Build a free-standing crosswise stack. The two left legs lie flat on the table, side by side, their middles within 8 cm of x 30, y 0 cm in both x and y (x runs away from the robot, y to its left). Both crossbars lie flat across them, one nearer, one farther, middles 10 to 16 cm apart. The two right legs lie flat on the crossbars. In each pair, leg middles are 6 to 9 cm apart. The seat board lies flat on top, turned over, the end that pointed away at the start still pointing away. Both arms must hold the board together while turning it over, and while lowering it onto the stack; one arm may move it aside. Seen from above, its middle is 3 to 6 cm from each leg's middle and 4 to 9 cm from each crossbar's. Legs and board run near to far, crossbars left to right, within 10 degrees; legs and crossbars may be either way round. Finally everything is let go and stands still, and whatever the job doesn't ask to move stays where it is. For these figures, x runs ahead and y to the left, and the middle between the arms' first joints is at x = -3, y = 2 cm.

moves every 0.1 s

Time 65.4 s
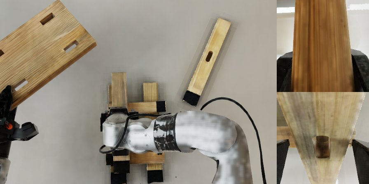C573 R490726304498591541400500495048e532663279 L434703313513501599500600499026e422664243

R501502499
R501488498
R500474497
R509465501499504500510
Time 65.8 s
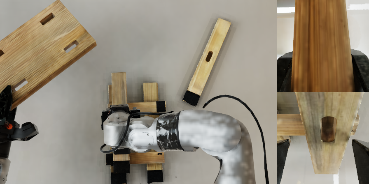C573 R491723305499591542400501496048e533661280 L434703313513501599500600499026e422664243

R518465504497508501510
R537482514497516501505
R549498521497521501500
R558508527499521500500
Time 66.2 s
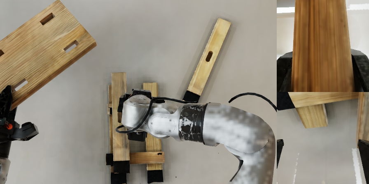C573 R502715310506591540401500513057e542656279 L434703313513501599500600499026e422664243

R562510531501519499500
R561510531504515499500
R559510531506512498500
R552508528506509497500
